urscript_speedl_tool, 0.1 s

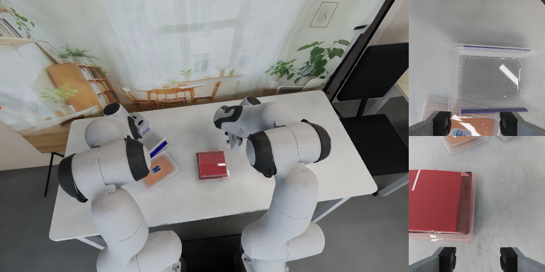R 98 1047 681, -34 94 -3, -12 -1 99, 41. L -359 1022 652, 8 99 9, 63 -13 77, 45. Camera 1182, -2 83 55, 100 2 0

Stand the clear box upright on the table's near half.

speedl(in_tool([0.001, 0.005, -0.001, 0.00, 0.00, 0.00]), a=5) # right
rq_move(119) # right
speedl(in_tool([0.008, -0.003, 0.000, -0.03, 0.04, 0.01]), a=5) # left
rq_move(109) # left
